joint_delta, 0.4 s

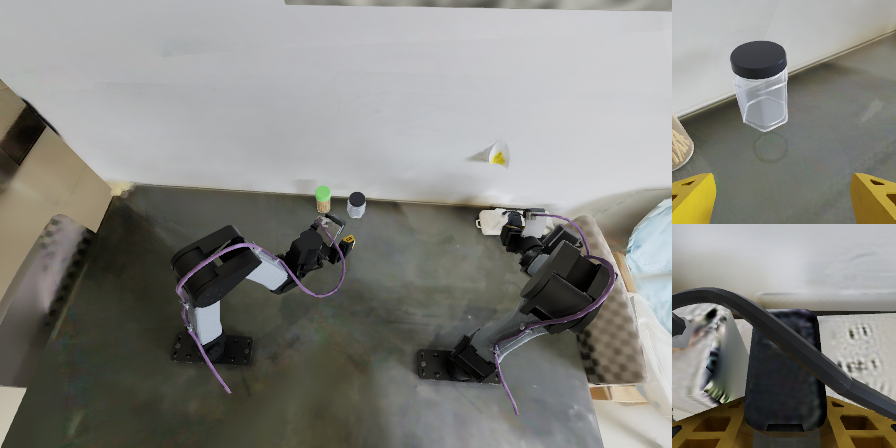R joints -38 105 42 24 -32 -23, 383 -499 55, 84 2 -54, 2 -100 0, 28. L joints -47 109 34 54 -12 -4, 332 9 71, 78 -52 -35, -56 -83 -1, 66. Camera -112 -8 930, 48 3 -88, 7 -100 0

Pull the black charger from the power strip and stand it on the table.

R493391404426412403484 L399512560441388449499
